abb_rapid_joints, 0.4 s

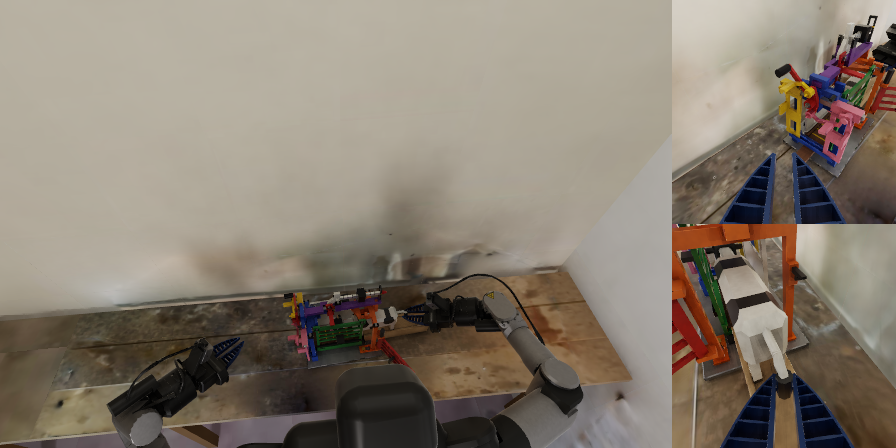R joints -39 -71 43 -73 32 -61 -7, 442 -212 98, 26 86 -43, 96 -29 0, 13. L joints 1 38 57 -125 105 90 126, 328 304 269, 67 -67 -32, -70 -71 0, 13. Camera -65 41 1203, 65 -4 -76, -9 -100 -3
T_ROB_R: MoveAbsJ [-39.0,-71.2,42.6,-72.7,32.1,-60.6,-6.9], vmax, fine, tool0;
T_ROB_R: g_MoveTo 12.9;
T_ROB_L: MoveAbsJ [1.1,37.7,56.7,-124.6,105.0,90.2,125.8], vmax, fine, tool0;
T_ROB_L: g_MoveTo 13.5;

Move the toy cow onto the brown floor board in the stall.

T_ROB_R: MoveAbsJ [-39.0,-70.7,42.6,-73.0,32.1,-60.4,-7.0], vmax, fine, tool0;
T_ROB_R: g_MoveTo 6.5;
T_ROB_L: g_MoveTo 13.2;
